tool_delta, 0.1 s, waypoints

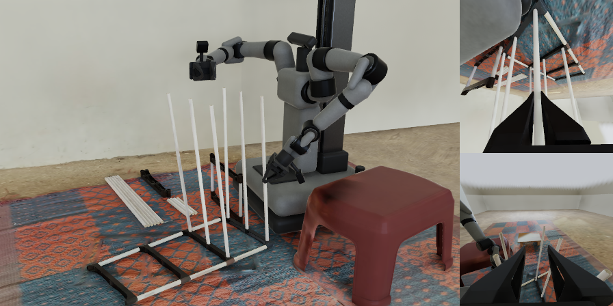R -79 331 1736, 27 0 -96, -96 -1 -27, 39. L 130 694 1618, -62 79 4, -8 0 -100, 11. Camera 966, 0 34 94, 100 0 0

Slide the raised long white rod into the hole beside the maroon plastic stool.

R500500500500500501502 L511501491500493500489
